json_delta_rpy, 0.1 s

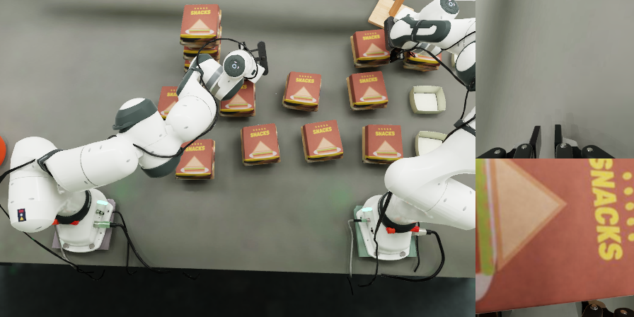R 682 -614 35, 20 16 -97, 98 5 21, 64. L 636 -33 37, 62 -13 -77, -78 -19 -60, 18. Camera -222 -20 1242, 33 1 -94, 3 -100 0

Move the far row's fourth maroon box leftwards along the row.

{"right": {"position": {"x": -1.0, "y": 13.9, "z": 0.3}, "rotation": {"roll": 0.9, "pitch": 0.1, "yaw": -0.2}}, "left": {"position": {"x": -0.1, "y": -0.1, "z": 0.7}}}
